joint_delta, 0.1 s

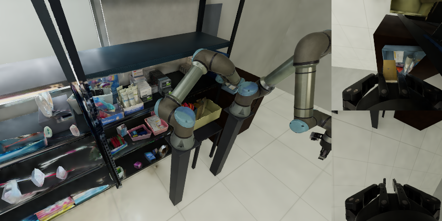R joints -97 -63 126 -161 -75 -17, -523 -416 -46, -15 -26 -95, 21 -95 22, 24. L joints 14 -31 67 -168 -100 5, 308 -609 30, 0 -68 -73, 99 8 -7, 35. Camera -482 711 785, 65 -42 -64, -54 -84 1

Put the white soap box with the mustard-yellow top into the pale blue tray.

R500500500500500500499 L487571363578544483465
